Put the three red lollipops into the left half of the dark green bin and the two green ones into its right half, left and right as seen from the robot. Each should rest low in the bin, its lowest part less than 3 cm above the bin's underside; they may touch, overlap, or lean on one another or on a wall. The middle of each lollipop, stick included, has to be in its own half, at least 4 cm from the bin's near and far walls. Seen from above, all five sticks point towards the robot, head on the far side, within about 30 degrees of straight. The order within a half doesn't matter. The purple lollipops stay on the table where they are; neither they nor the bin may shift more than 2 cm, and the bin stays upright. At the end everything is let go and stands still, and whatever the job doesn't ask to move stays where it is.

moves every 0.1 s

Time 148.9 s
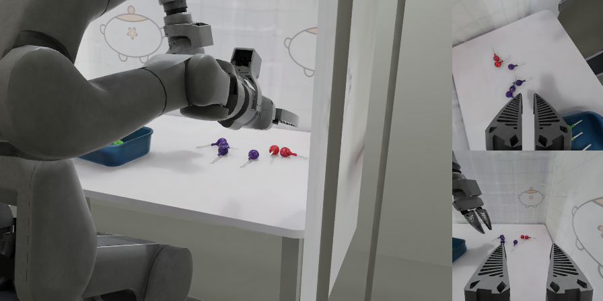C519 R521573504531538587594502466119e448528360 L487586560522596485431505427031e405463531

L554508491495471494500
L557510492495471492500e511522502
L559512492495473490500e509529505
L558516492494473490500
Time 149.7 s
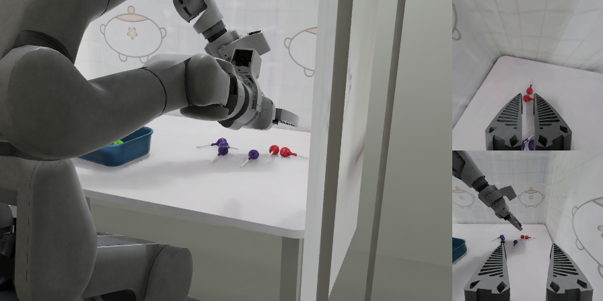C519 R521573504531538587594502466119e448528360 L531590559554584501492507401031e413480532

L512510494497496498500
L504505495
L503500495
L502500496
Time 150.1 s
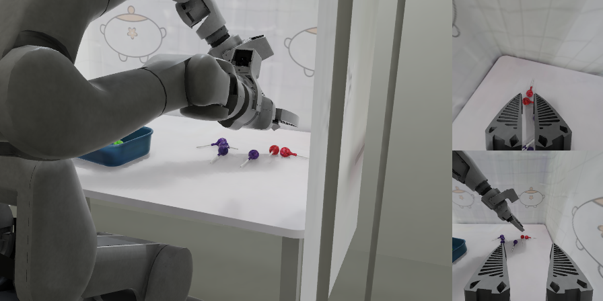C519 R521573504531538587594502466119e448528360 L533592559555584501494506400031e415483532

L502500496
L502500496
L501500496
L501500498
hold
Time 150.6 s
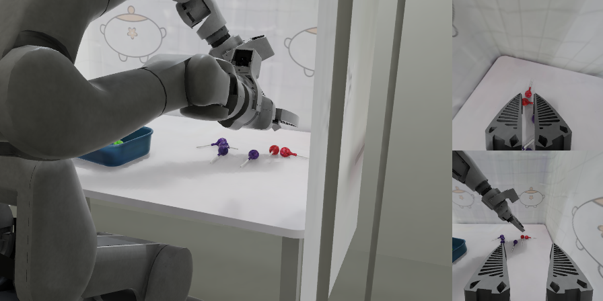C519 R521573504531538587594502466119e448528360 L533592558555584501494505400031e415484531

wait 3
L504514499500498500500
L507529498500497500500
L509535497
L509533498
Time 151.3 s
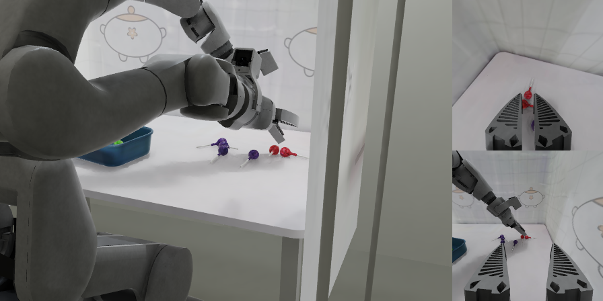C519 R521573504531538587594502466119e448528360 L536602558555583502497504400031e420490529

L510526499
L510521499
L508515500
L505510500
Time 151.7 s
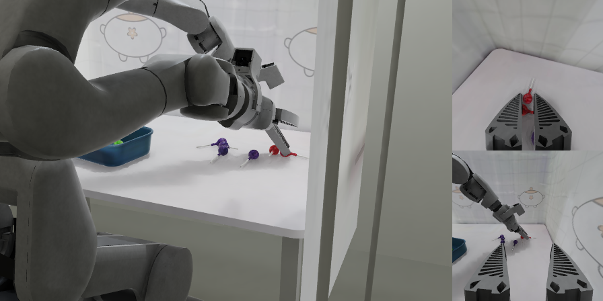C519 R521573504531538587594502466119e448528360 L540609557555583502497504400031e426495524

L502505500500500501483
L500503501500500501483
L499502502501500501492e498503501
L498502502501500501492e496503503
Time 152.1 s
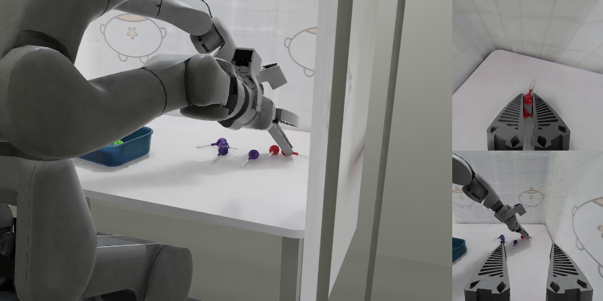C519 R521573504531538587594502466119e448528360 L541609557555583502497504400022e427496523

L496505500500500501492
L496491502
L497477502
L495459504
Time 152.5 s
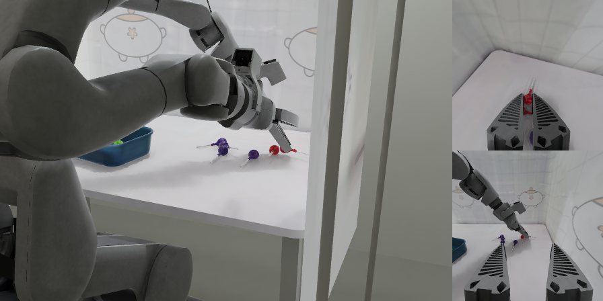C519 R521573504531538587594502466119e448528360 L540604556554584501497503400022e425493525

L492448506
L490455508
L490466509
L494482506
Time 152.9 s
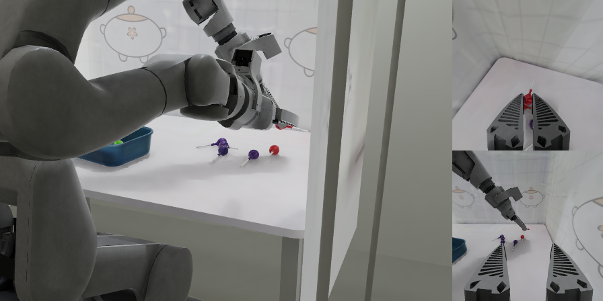C519 R521573504531538587594502466119e448528360 L536590557554584501497503400022e418485530

L498491506
L500496503
L500497503
L501497503
L501496503
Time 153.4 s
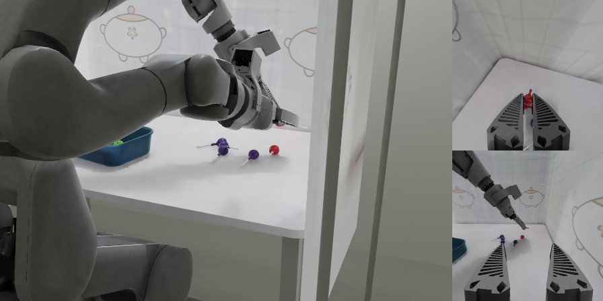C519 R521573504531538587594502466119e448528360 L536589557555584501497503400022e417484530

L500498502
hold
hold
hold
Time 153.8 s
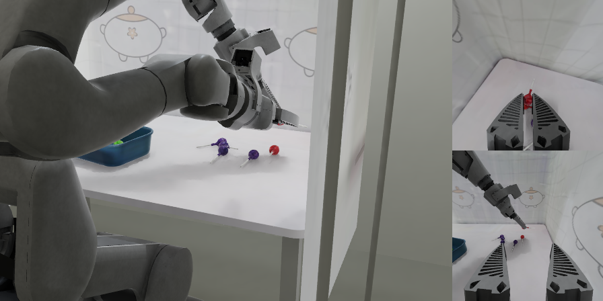C519 R521573504531538587594502466119e448528360 L536588558555584502497504400022e416483531

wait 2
L483498503505505503490
L467495505509511506490
L450490510513516508490
L441486513515519510490
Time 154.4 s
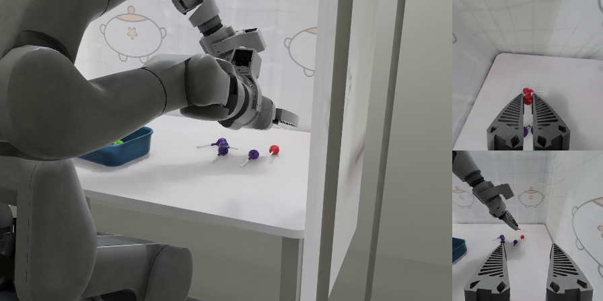C519 R521573504531538587594502466119e448528360 L520588559546589504478516404022e408476534

L438484514514521510490
L439482514513522510490e463470506
L439484513511523510490e463473503
L437489511509523511490
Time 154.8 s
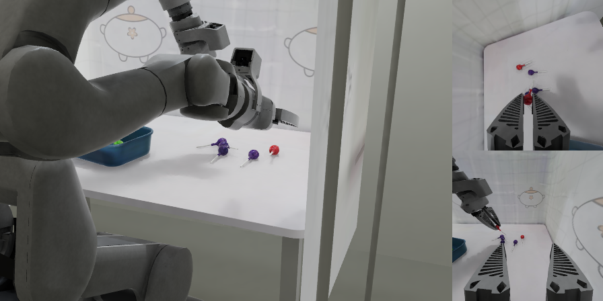C519 R521573504531538587594502466119e448528360 L498585562535594507450525417022e396466536

L437488511508524511490
L439487511507524511490
L439490511503524510490e466489499
L439492510501525509490e465497501
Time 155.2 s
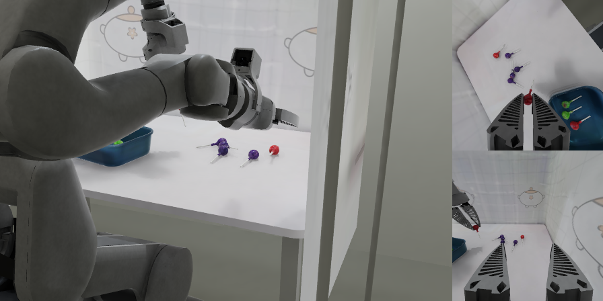C519 R521573504531538587594502466119e448528360 L468582566519598505418519446022e383457534

L436497509498525509490
L436497509497525509490
L437497511495525509490
L437498510494525508490
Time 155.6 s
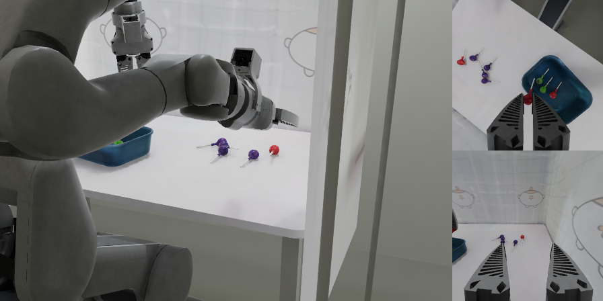C519 R521573504531538587594502466119e448528360 L443581570506600495402505480022e374459535

L438505509493523506490
L438512506492521506490
L444524503493515505490e504516506
L450533501494511503490e505516506
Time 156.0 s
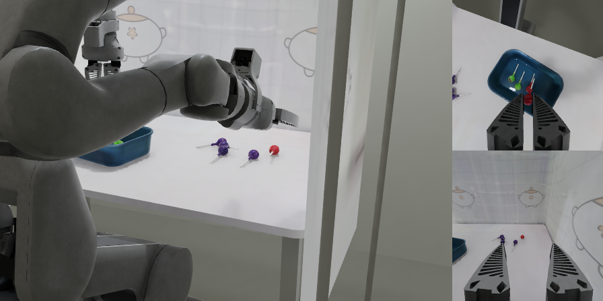C519 R521573504531538587594502466119e448528360 L419588572497599485400497505022e372465537

L467533502496507501490
L477535501497504501490
L485534499498503501490
L492529499
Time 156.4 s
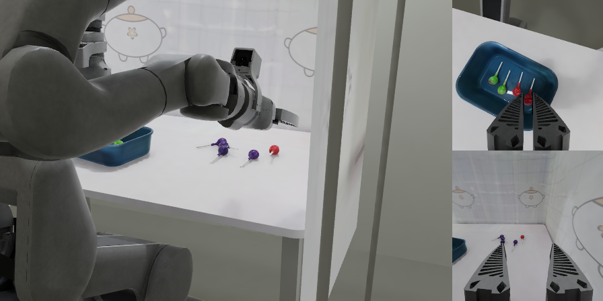C519 R521573504531538587594502466119e448528360 L410600573495598483401496511022e374472539

L496522499
L497518499e511509502
L498515499e511508502
L499512500
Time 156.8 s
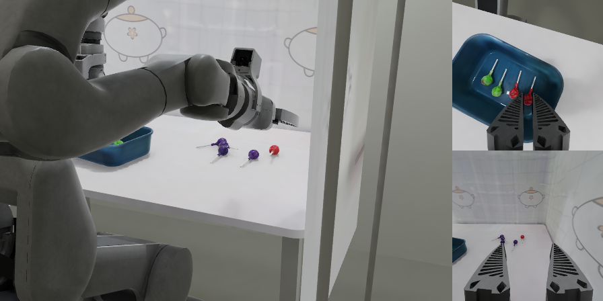C519 R521573504531538587594502466119e448528360 L409607573495598482401497511022e377476540

L499508500500501501514
L499504499499501501510
L499501499499500500508
hold
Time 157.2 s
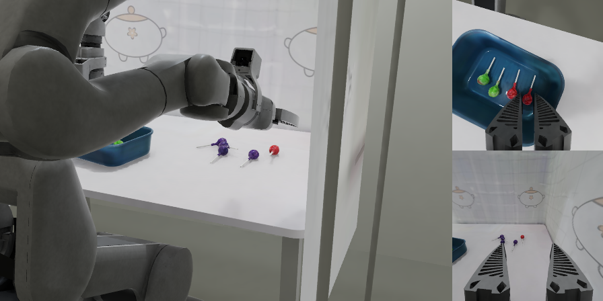C519 R521573504531538587594502466119e448528360 L409609574494598482401496512030e378478540

L501500498
L502500498
L502499498
L501499499
hold
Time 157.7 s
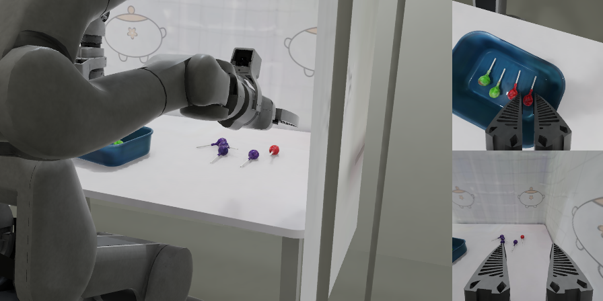C519 R521573504531538587594502466119e448528360 L409609573494598482401496512030e378477540

hold
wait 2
L502483501
L504465503
L516451504503502499500
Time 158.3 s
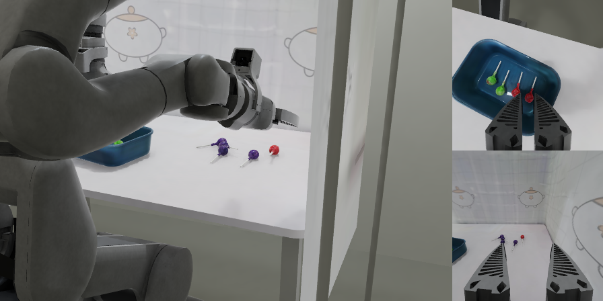C519 R521573504531538587594502466119e448528360 L411600573495598482401497512030e378473539

L527446504505504499500
L547464501508505497500
L561484497510507495500
L566495493510509495500
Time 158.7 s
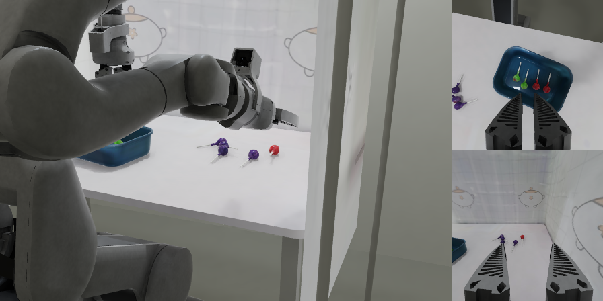C519 R521573504531538587594502466119e448528360 L431588572499600492402501519030e380462536

L566498492510508496500
L566500491510508496500
L566500491510508496500
L566502490510508496500
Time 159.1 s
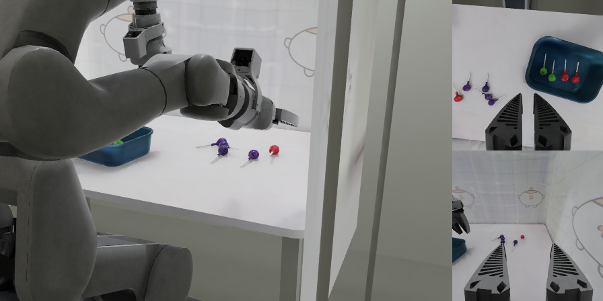C519 R521573504531538587594502466119e448528360 L458587569505600505405504530030e391460534

L567504488510507496500
L566505487510506495500
L567505487510506495500e531514495
L567506487510505495500e532519494
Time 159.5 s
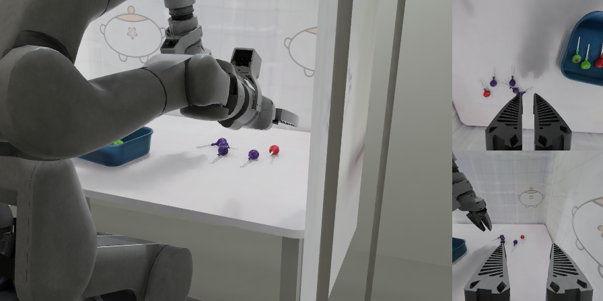C519 R521573504531538587594502466119e448528360 L486588565514597519408506538030e405463531

L564511486509504495500
L566510486509504494500
L568507486510504493500
L562507486509504494500
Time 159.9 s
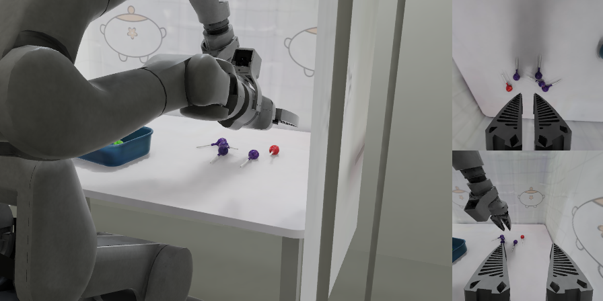C519 R521573504531538587594502466119e448528360 L512591561523592530410508543030e419470526

L557507486508503495500
L544505489506502496500e524522485
L534504490505502496500e516520490
L514506495
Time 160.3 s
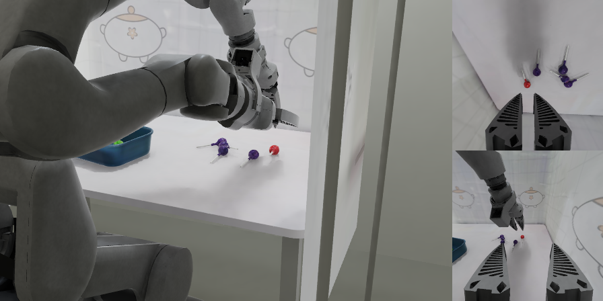C519 R521573504531538587594502466119e448528360 L528592557529589537412509547030e428476521

L505503498
L502500502
L501499502
L501499502
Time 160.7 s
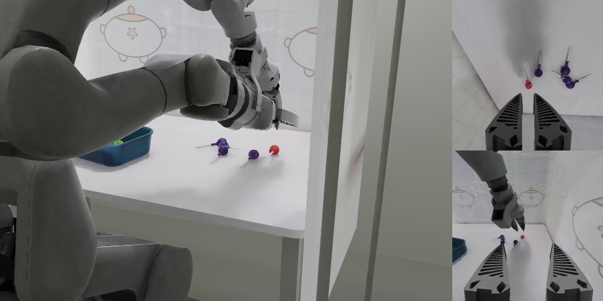C519 R521573504531538587594502466119e448528360 L529593557529588537412509547030e429477520

L501499502
hold
hold
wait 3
L502514502501500500508
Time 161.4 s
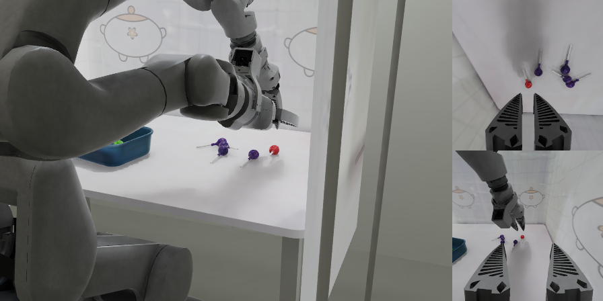C519 R521573504531538587594502466119e448528360 L529593558529588538412509547032e430478520

L504528504503499500508
L504535504502499501506
L505533503
L505527504e507527493
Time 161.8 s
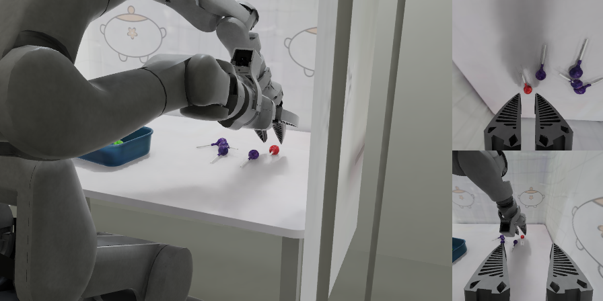C519 R521573504531538587594502466119e448528360 L531603561529587540411508546037e434486516

L504522503e506525493
L500520500
L501513499
L500507499500501501476
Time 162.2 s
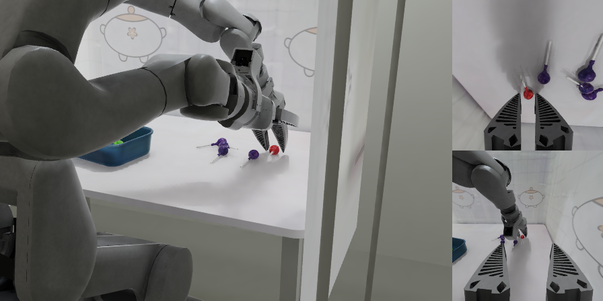C519 R521573504531538587594502466119e448528360 L533610562529587540411508546032e436493514

L499504499500501501476
L499502499500500500488
L498501499500500500492
L498501499500500501492
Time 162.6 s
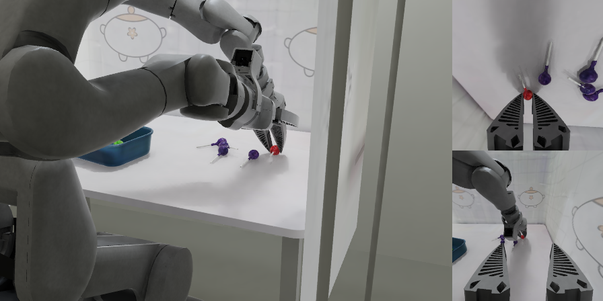C519 R521573504531538587594502466119e448528360 L533610562529587540412508546022e436493514

L498501499500500501492
L498490499
L499478499
L497459503
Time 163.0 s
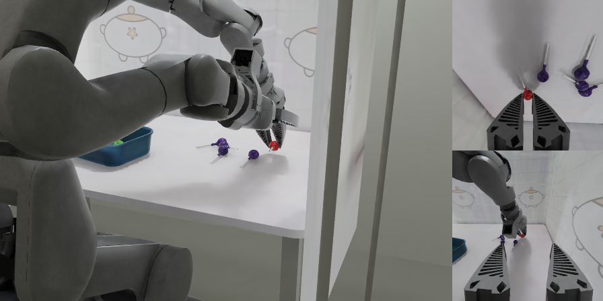C519 R521573504531538587594502466119e448528360 L532607561528587540412507546022e435491515

L493448504e477473525
L490455506e477478523
L487471507
L493484504
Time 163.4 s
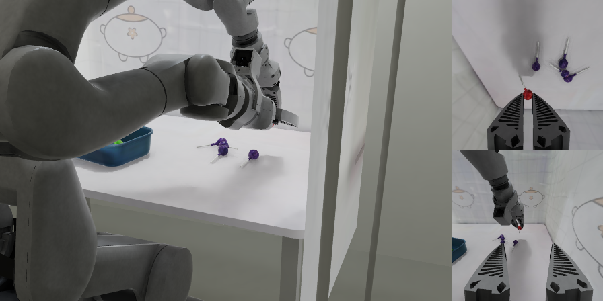C519 R521573504531538587594502466119e448528360 L529590562528587540412507547022e428482522

L498492503
L500498501
hold
hold
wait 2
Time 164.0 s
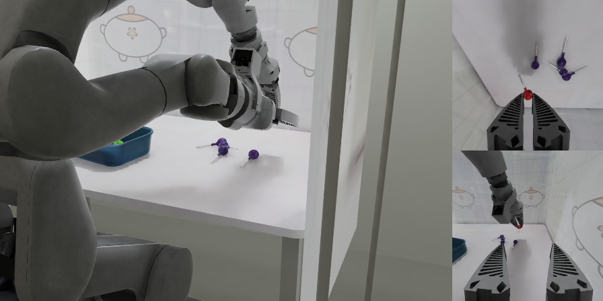C519 R521573504531538587594502466119e448528360 L528589562528587540412507546022e426480524

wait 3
L482499501500501501490
L465498503500502503490
L445498509500502504490
L435498511501502504490
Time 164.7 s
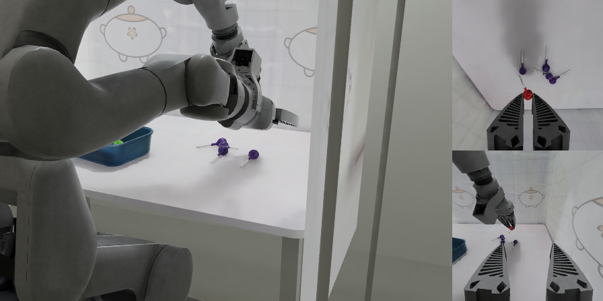C519 R521573504531538587594502466119e448528360 L513589562526588539413504549022e415476530

L429498512501503504490
L430497513502503504490e447478517
L429497513502503503490e445478512
L433494512502503502490
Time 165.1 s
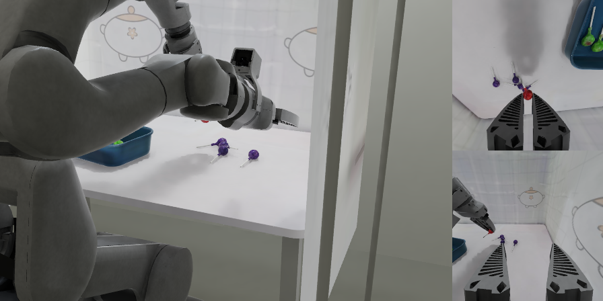C519 R521573504531538587594502466119e448528360 L485589565523589539415498553022e393469537

L432495512502503501490
L432497510502503501490
L431498511502503501490
L432497512502504501490
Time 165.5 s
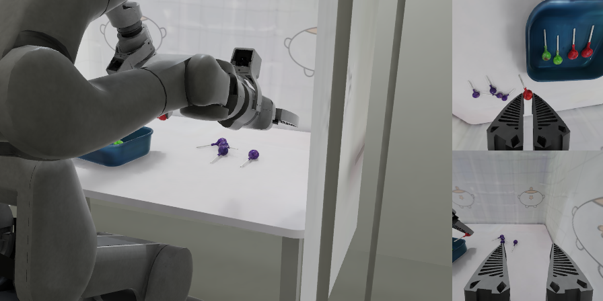C519 R521573504531538587594502466119e448528360 L458589568523589540418495557022e368466536

L433502514502503500490
L434508516502502500490
L438516516501501500490e438522478
L442521517501501500490e444526476
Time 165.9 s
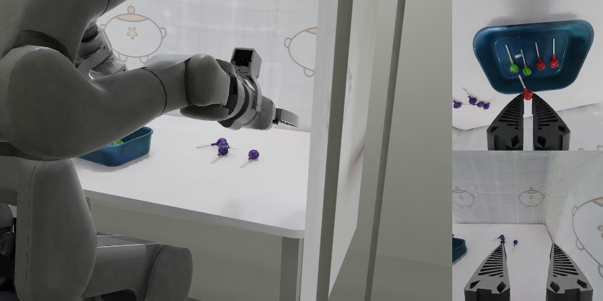C519 R521573504531538587594502466119e448528360 L433592575524587542421493560022e344470529

L449530512
L458532510
L472530509500500500490
L481529507
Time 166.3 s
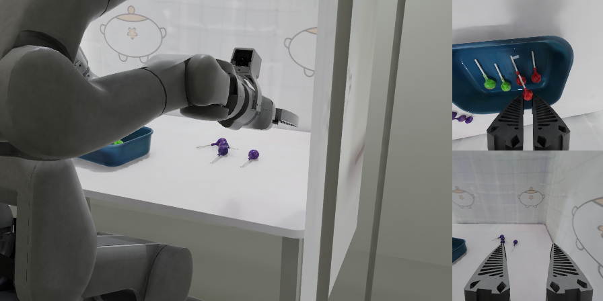C519 R521573504531538587594502466119e448528360 L420602579525587542421493561022e334477524

L491523503
L496517502
L498510500499501501514
L498506499500501501510
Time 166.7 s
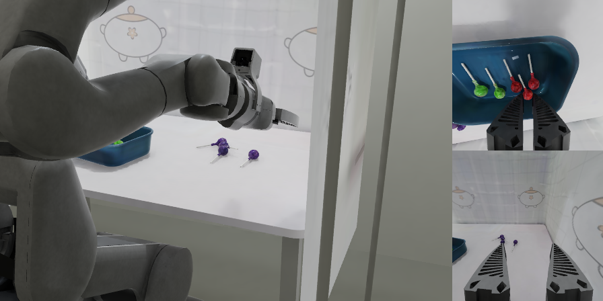C519 R521573504531538587594502466119e448528360 L418608581525587542421493560027e335479525

L499504498500501500508
L499503498
L499502498e503497501
L498502498e503497502
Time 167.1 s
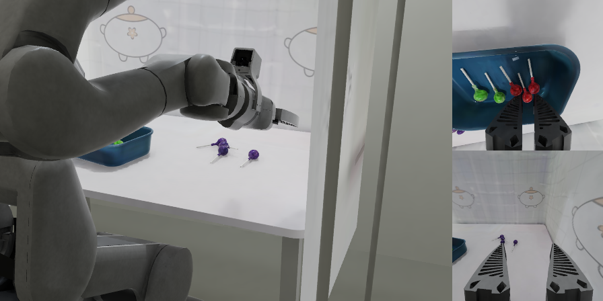C519 R521573504531538587594502466119e448528360 L417609580525588542421493561030e335479525

L503497503
hold
hold
hold
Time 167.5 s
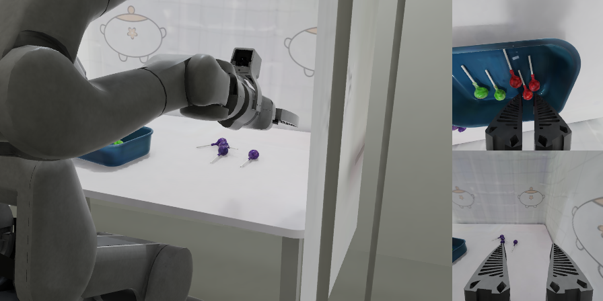C519 R521573504531538587594502466119e448528360 L418609580525587542421493561030e336478525

hold
hold
hold
hold
L498485496
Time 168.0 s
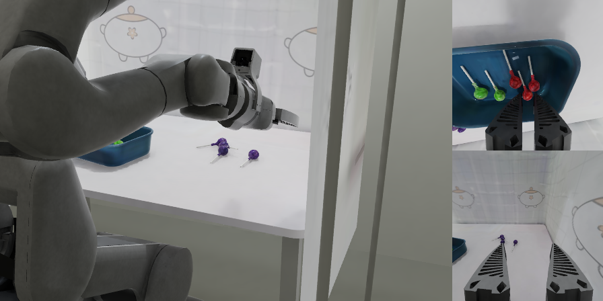C519 R521573504531538587594502466119e448528360 L418608580525587542421493561030e335478524

L497470493
L495454488
L495445487
L496446489500500500540
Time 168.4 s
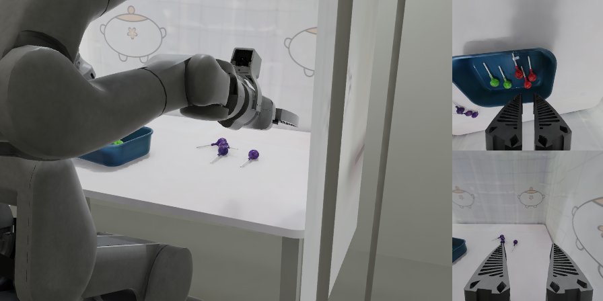C519 R521573504531538587594502466119e448528360 L416591575524588541421493561038e328473517

L497452491500500500540
L498465493501500500526
L498475495501500499507
L499488496
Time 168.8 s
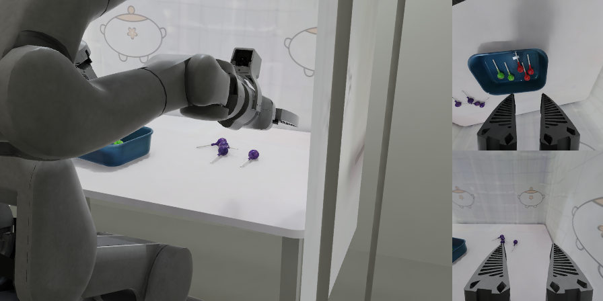C519 R521573504531538587594502466119e448528360 L415579573525587542421493561071e324471511

L500495498
L500499497
L500500497
L500500497
L500500497
L500500498
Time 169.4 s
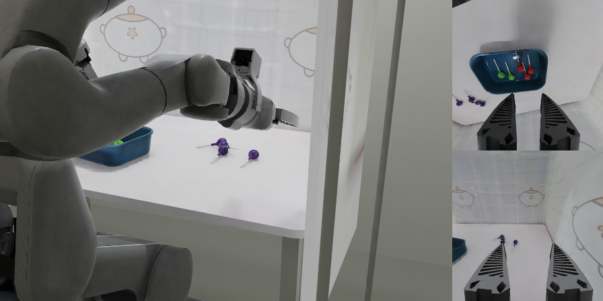C519 R521573504531538587594502466119e448528360 L415578573525587542421493561071e323471510

hold
hold
hold
hold
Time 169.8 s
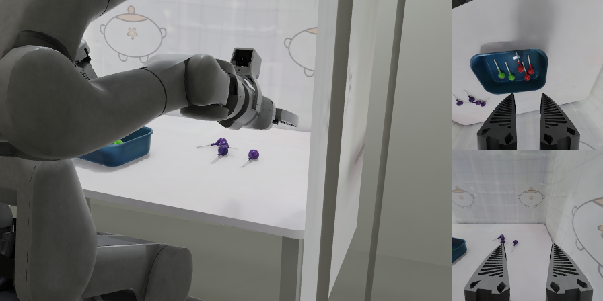C519 R521573504531538587594502466119e448528360 L415578573525587542421493561071e323471510

hold
hold
hold
hold
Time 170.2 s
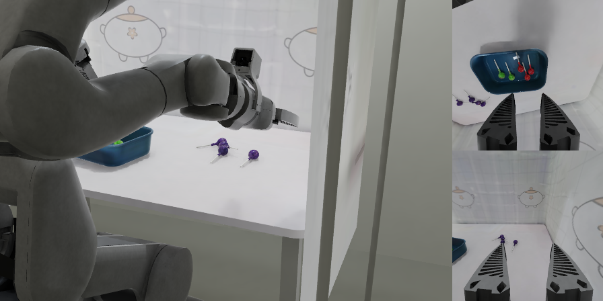C519 R521573504531538587594502466119e448528360 L415578573525587542421493561071e323471510

hold
hold
hold
hold
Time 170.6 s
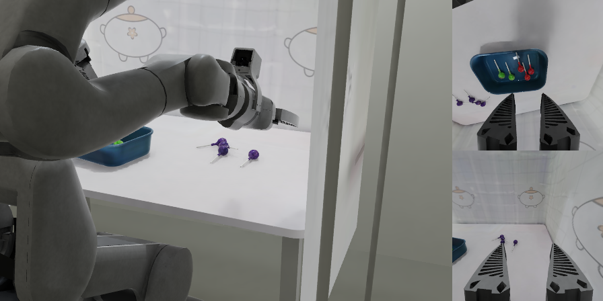C519 R521573504531538587594502466119e448528360 L415578573525587542421493561071e323471510

done
